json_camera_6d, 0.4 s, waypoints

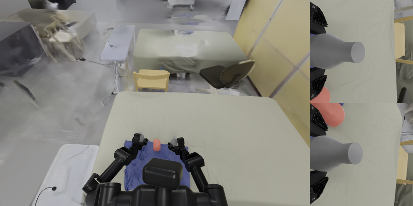R 164 348 1342, -25 -21 94, 96 -20 21, 59. L -122 318 1362, 16 -22 96, 98 15 -13, 59. Camera 1339, 2 -68 -73
{"right": {"position": [0.164, 0.348, 1.342], "rotation": [-0.141, -0.957, -0.254, 0.957, -0.197, 0.213], "gripper": 0.059}, "left": {"position": [-0.122, 0.318, 1.362], "rotation": [0.117, -0.964, -0.237, 0.981, 0.150, -0.127], "gripper": 0.059}}

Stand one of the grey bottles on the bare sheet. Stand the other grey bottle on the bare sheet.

{"right": {"position": [0.166, 0.327, 1.324], "rotation": [-0.138, -0.954, -0.265, 0.958, -0.197, 0.209], "gripper": 0.019}, "left": {"position": [-0.129, 0.299, 1.346], "rotation": [0.122, -0.962, -0.245, 0.982, 0.153, -0.114], "gripper": 0.018}}
